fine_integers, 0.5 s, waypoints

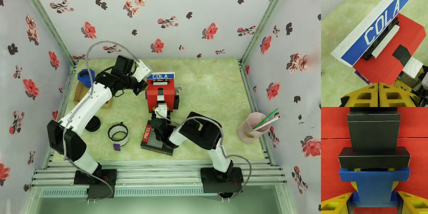R 346 -15 81, 98 1 -20, 2 -100 1, 42. L 370 56 263, 44 -52 -73, -77 -64 -1, 0. Camera -158 -15 985, 49 0 -87, -1 -100 -1
34597,-1550,8095,-24339,-312,-19844,4196,37049,5578,26347,24143,-11354,9610,0

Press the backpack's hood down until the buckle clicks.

36089,-1908,8096,-25078,1800,-20513,3742,37046,5577,26346,24155,-11355,9583,0
